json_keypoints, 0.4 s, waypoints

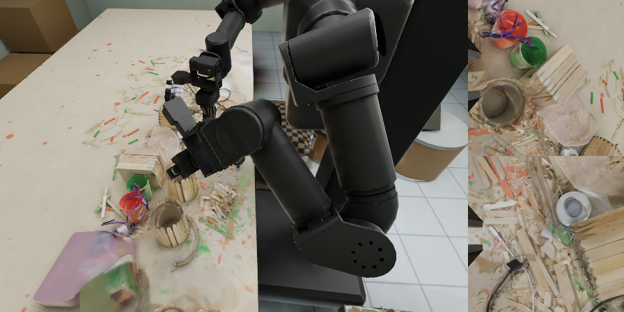R 285 -113 109, -2 0 -100, -30 -95 1, 17. L 301 225 204, 55 -30 -78, -60 -79 -11, 33. Camera 115 634 703, 7 -69 -72, -99 -11 0
{"right": {"points": [286.5, -112.5, 229.0, 290.2, -95.3, 108.8, 279.0, -130.9, 109.2]}, "left": {"points": [235.4, 261.4, 298.2, 284.9, 204.3, 201.3, 316.8, 246.5, 207.3]}}

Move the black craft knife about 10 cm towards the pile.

{"right": {"points": [282.3, -162.2, 260.9, 287.3, -144.7, 140.9, 276.1, -180.2, 141.0]}, "left": {"points": [218.6, 180.4, 292.7, 243.5, 132.4, 182.8, 283.3, 161.3, 190.4]}}
